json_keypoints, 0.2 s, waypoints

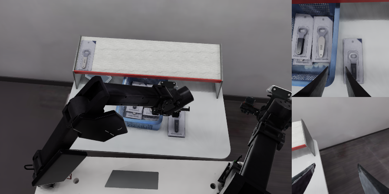R 258 -443 205, 78 -35 -52, -41 -91 -1, 88. L 293 -94 97, 48 -3 -88, -5 -100 1, 35. Camera -215 -36 943, 55 2 -83, 5 -100 1
{"right": {"points": [165.1, -401.6, 268.3, 280.7, -394.1, 205.8, 236.1, -492.5, 204.8]}, "left": {"points": [235.8, -90.8, 202.7, 291.5, -121.7, 97.4, 294.2, -67.1, 97.0]}}

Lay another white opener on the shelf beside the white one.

{"right": {"points": [165.4, -400.9, 267.6, 280.9, -394.1, 204.8, 235.9, -492.3, 204.5]}, "left": {"points": [260.2, -40.8, 202.2, 315.4, -74.7, 97.4, 317.4, -18.9, 95.3]}}
